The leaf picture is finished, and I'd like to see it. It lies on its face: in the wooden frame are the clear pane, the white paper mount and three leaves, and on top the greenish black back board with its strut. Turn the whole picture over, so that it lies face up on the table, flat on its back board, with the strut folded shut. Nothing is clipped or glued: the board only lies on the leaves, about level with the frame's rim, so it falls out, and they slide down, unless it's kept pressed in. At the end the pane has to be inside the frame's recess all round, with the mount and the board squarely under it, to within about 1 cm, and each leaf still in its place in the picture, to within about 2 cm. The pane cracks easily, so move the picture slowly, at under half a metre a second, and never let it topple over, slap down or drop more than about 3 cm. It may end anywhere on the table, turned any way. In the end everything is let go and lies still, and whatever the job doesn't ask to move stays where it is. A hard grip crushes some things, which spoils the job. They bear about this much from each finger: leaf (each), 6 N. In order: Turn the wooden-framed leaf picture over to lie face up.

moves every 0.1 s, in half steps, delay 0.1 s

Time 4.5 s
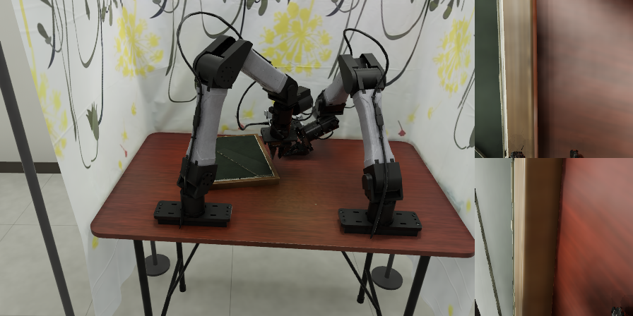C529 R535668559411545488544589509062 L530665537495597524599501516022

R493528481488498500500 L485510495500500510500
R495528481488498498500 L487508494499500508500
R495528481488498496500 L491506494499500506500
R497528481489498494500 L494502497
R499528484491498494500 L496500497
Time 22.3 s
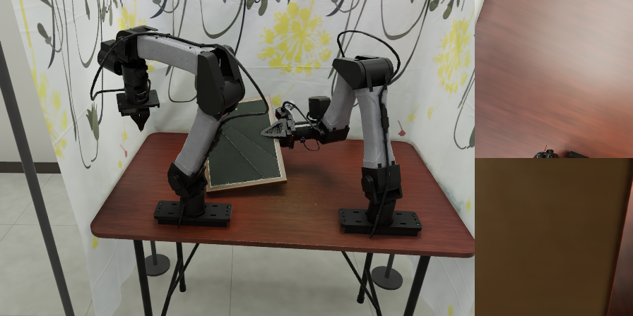C529 R518644537401509493503584554019 L435625505493597524596499529003

R497360495612498523490
R497368495610500520490
R497382495603500517490
R497392493599500514490
R497400493597502512490
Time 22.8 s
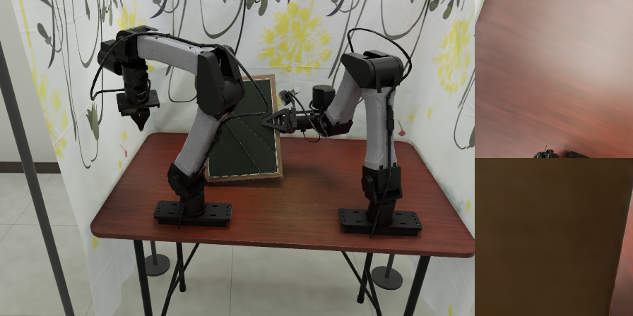C529 R518634537400506498501553585019 L435625505493597524596499529003

R497408493595504512490
R497414495594504509490
R496420497594506509490
R498424500592506509490
R498426500590508509490
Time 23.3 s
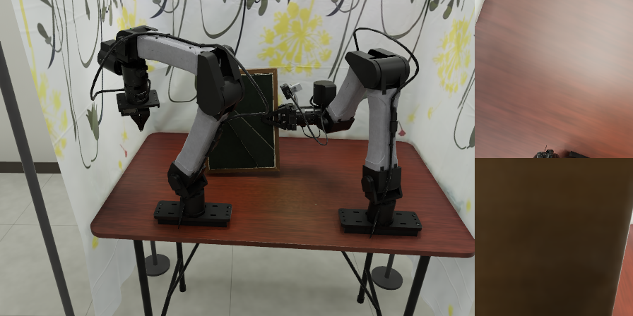C529 R518631537400506501502517599019 L435625505493597524596499529003

R498426500590508507490
R498426500590508507490
R498426500590506507490
R498428498588506507490
R499428496588506507490
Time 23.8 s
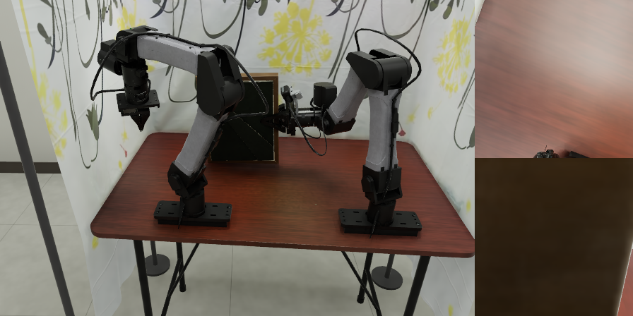C529 R518632538401507508506480598019 L435625505493597524596499529003

R497430495588504505490
R497432495590504505490
R496434497590504505490
R493438495592502505490
R487442494592500505490
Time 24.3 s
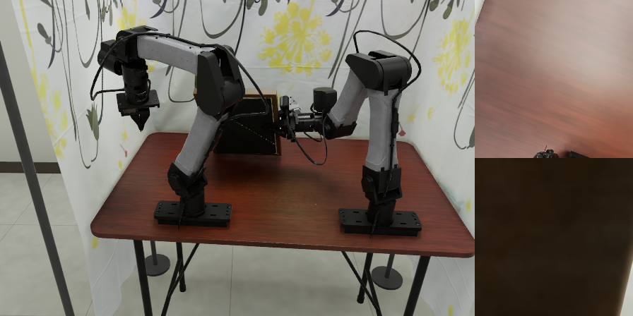C529 R518637538402511515507448585019 L435625505493597524596499529003

R479448492594498506490
R475452492594496506490
R469456491595496504490
R467458492593496501490
R464456494587494500490 L504508527498510498500
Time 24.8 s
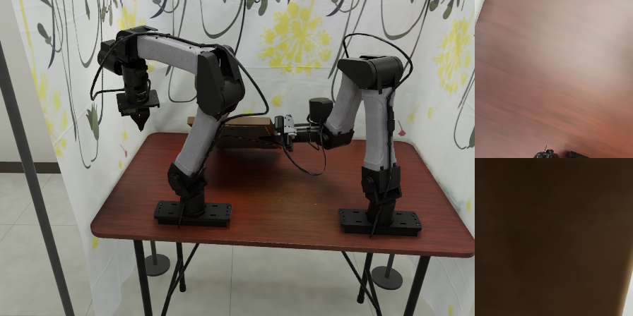C529 R516646536403514519500421561019 L435625505493597524596499529003

R466454496581494499490 L507518556496522497500
R468448499573494502490 L505522570494524497500
R466452498569492501490 L501526579496522499500
R464456498567490501490 L498524583497520504500
R464458496562490502490 L501520581499520504500
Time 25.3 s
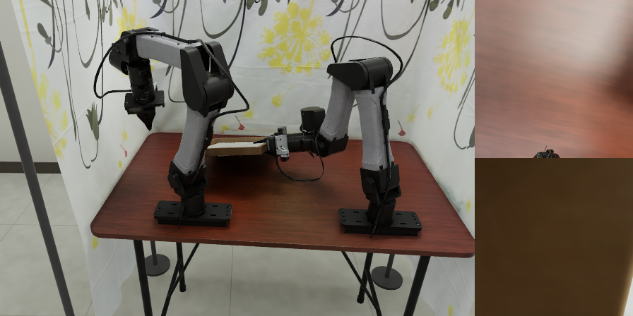C529 R513654534405521523487407535019 L440629515501598520599496512003

R466456498552490507490 L504522584499518506500
R468454499541490509490 L510520587501518506500
R469452501535490512490 L514518585503518507500
R468454499528490513490 L519520582503518507500
R466458498524490512490 L525522581503516507500
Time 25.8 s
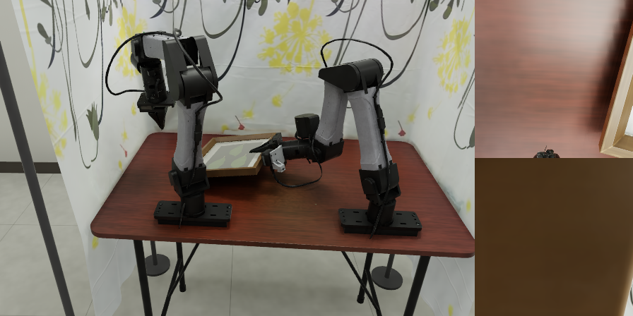C529 R510660533407526525478404517019 L446635528505599515600496494003

R466460498520490513490 L527524580501516506500
R466464498514492512490 L533530570503514505500
R466470498510492512490 L538538563503512505500
R464474498506492511490 L541542556503510505500
R466476498502492512490 L540552537501506504500
